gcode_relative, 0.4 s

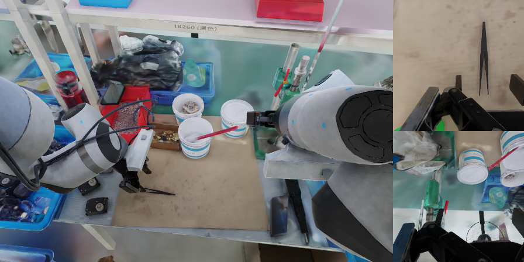R 443 -183 385, 68 -1 -73, 2 100 0, 88. L 439 174 65, -4 -37 -93, -99 11 0, 65. Camera 53 -11 811, 63 2 -77, 3 -100 0

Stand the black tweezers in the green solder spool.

T1 G91 G1 X-0.5 Y0.7 Z0.5 A0.1 B-0.1 C0.1 S88.0
T2 G91 G1 X-2.9 Y-7.4 Z-18.1 A0.0 B0.0 C-0.3 S37.4
